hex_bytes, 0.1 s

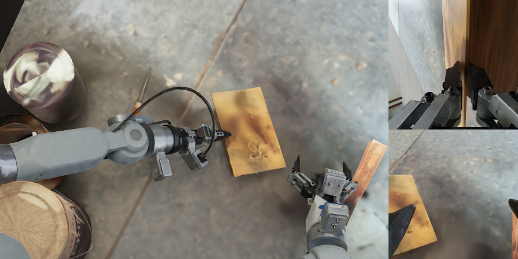R 289 1087 210, 15 56 82, 99 -3 -16, 101. L 83 1193 292, 79 58 20, -56 81 -15, 8. Camera 1329, 0 97 25, 100 0 0

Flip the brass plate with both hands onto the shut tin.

80C79779B7E085F7402618067567D180E7FE800FFF
